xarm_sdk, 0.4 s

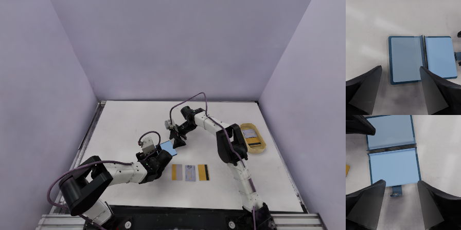R 397 30 39, -26 77 -58, 95 30 -3, 57. L 303 137 44, 83 25 -50, 36 -92 14, 72. Camera -121 20 857, 66 1 -75, 0 -100 -1
right.set_servo_cartesian([397.1, 30.1, 39.3, -177.4, -54.8, 105.5])
right.set_gripper_position(524)
left.set_servo_cartesian([303.5, 137.4, 44.2, 164.3, -58.6, 35.0])
left.set_gripper_position(665)

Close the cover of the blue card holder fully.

right.set_servo_cartesian([387.6, 38.0, 43.3, -176.8, -56.9, 106.7])
right.set_gripper_position(517)
left.set_servo_cartesian([303.3, 137.6, 44.0, 164.4, -58.6, 34.9])
left.set_gripper_position(664)
